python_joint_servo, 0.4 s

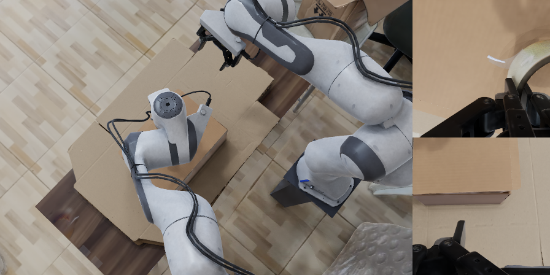R joints -43 -17 31 -124 40 103 65, 497 -251 380, 10 49 -87, 99 -5 9, 88. L joints -45 1 10 -123 3 130 -59, 463 -18 252, 10 0 -100, -33 94 -3, 8. Camera 180 131 1375, 16 -18 -97, -75 -66 0
right.servo_j([-0.743, -0.298, 0.538, -2.158, 0.690, 1.805, 1.143])
right.gripper.move(0.088)
left.servo_j([-0.792, 0.026, 0.168, -2.143, 0.058, 2.263, -1.024])
left.gripper.move(0.008)

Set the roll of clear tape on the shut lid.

right.gripper.move(0.087)
left.servo_j([-0.800, 0.100, 0.161, -2.146, 0.057, 2.335, -1.052])
left.gripper.move(0.000)
